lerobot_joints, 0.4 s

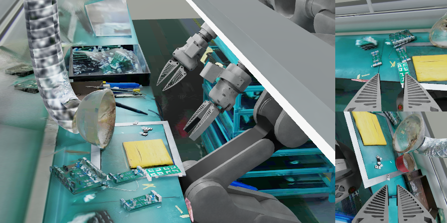R joints -108 -49 -10 -163 -71 -75 78, 414 -248 146, 70 3 -71, 65 -43 62, 22. L joints 93 88 -7 -143 -124 35 60, 485 255 166, 66 -2 -75, -12 -99 -8, 63. Camera 1037 1665 815, -30 -88 -36, -95 32 0
{"right_j1.pos": -107.5, "right_j2.pos": -49.1, "right_j3.pos": -10.4, "right_j4.pos": -163.5, "right_j5.pos": -70.8, "right_j6.pos": -74.8, "right_j7.pos": 77.9, "right_grip.pos": 18, "left_j1.pos": 93.3, "left_j2.pos": 87.6, "left_j3.pos": -6.6, "left_j4.pos": -143.1, "left_j5.pos": -124.2, "left_j6.pos": 35.1, "left_j7.pos": 60.1, "left_grip.pos": 53}

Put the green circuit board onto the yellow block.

{"right_j1.pos": -87.4, "right_j2.pos": -68.9, "right_j3.pos": -17.6, "right_j4.pos": -159.2, "right_j5.pos": -49.2, "right_j6.pos": -79.2, "right_j7.pos": 78.4, "right_grip.pos": 18, "left_j1.pos": 42.5, "left_j2.pos": 71.8, "left_j3.pos": 33.6, "left_j4.pos": -133.6, "left_j5.pos": -113.2, "left_j6.pos": 79.2, "left_j7.pos": 53.9, "left_grip.pos": 53}
